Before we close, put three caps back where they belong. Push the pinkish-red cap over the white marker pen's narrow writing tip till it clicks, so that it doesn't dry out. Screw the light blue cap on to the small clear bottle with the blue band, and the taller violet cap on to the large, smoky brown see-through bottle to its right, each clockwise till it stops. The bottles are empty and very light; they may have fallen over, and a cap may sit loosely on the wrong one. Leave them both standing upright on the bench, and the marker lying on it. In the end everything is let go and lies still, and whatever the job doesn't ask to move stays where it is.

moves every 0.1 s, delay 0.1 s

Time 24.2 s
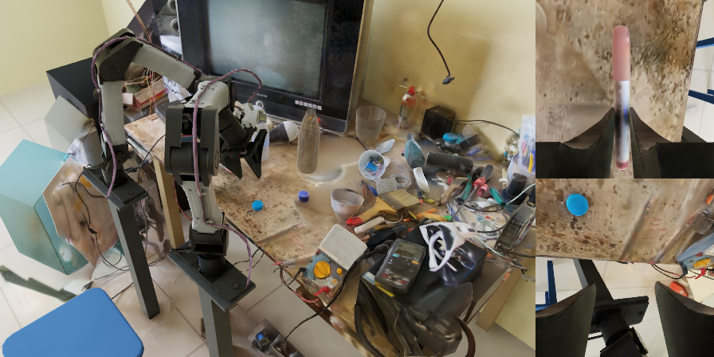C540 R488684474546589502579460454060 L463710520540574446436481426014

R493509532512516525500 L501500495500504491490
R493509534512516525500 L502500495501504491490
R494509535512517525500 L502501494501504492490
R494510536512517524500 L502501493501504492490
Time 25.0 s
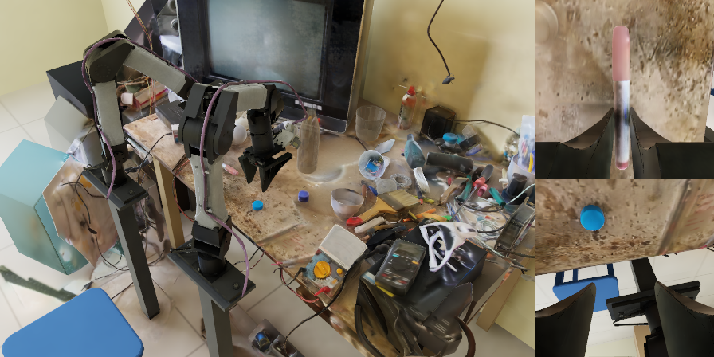C540 R493697479511599488563484424060 L463713521547574453432497427014

R493504532514505510500 L503510489497504496490
R493504529513503508500 L502511488496504497490
R493505524511503508500 L501512487496504498490
R493506521509502508500 L500513487495504499490
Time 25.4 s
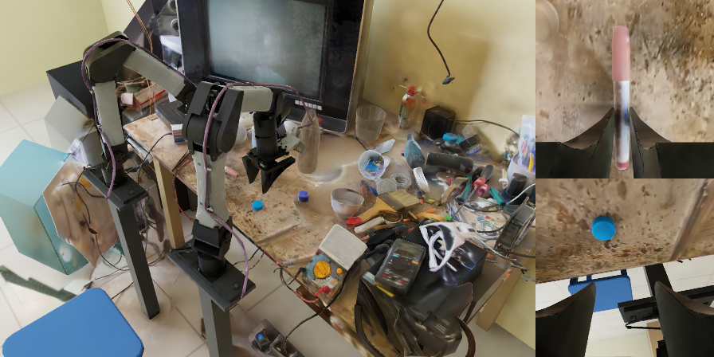C540 R494700482507599492560489421060 L464715522550574454432501427014

R492507519508502508500 L499515486495504500490
R492507519509502508500 L499516486495504500490
R492507519509502508500 L499516486494504500490
R493504519509502508500 L499513486494504501490
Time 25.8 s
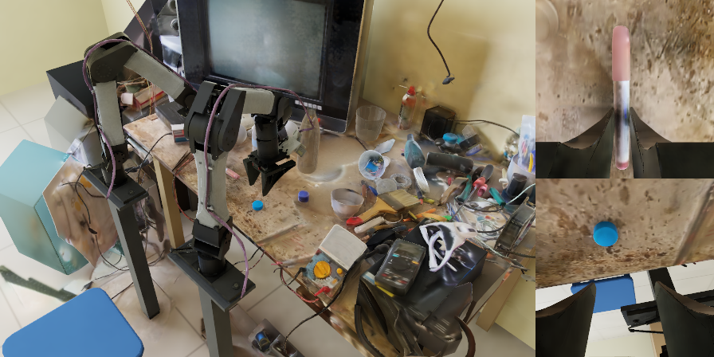C540 R494702482506599492558490419060 L464717522551574455431503427014

R492501519509501507500 L499510486494504501490
R492499519509501507500 L500508486494504500490
R492499520509501507500 L500507486494504500490
R492499520509500507500 L500507486494504500490
